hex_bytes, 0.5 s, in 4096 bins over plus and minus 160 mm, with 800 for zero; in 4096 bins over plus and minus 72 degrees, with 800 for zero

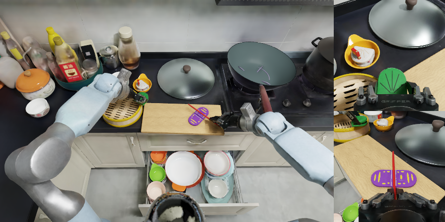R 216 827 537, -58 64 50, 66 0 75, 6. L -128 799 648, 32 82 47, 83 0 -55, 62. Camera 891, 0 82 58, 100 0 0

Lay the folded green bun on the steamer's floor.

7DE87B7D37E680B80EFFF7024C07A27EC7FC820CCA
